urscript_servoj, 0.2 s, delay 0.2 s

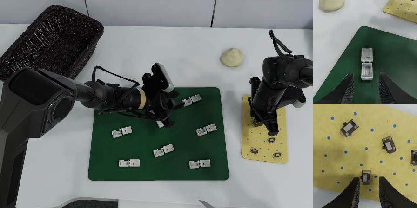R joints 8 111 -60 -3 43 90, 323 -263 28, -2 -1 -100, -99 -16 2, 22. L joints -33 129 -64 55 -33 -26, 373 -49 43, 33 -75 -57, -92 -40 -1, 29. Camera -120 -2 866, 50 1 -86, 1 -100 -1
servoj([0.1461, 1.9416, -1.0410, -0.0458, 0.7491, 1.5732]) # right
rq_move(198) # right
servoj([-0.5676, 2.2453, -1.1252, 0.9609, -0.5769, -0.4478]) # left
rq_move(180) # left

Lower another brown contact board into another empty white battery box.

servoj([0.1276, 1.9138, -1.0376, -0.0510, 0.7502, 1.5567]) # right
servoj([-0.5741, 2.2623, -1.1464, 0.9617, -0.5638, -0.4590]) # left
rq_move(177) # left
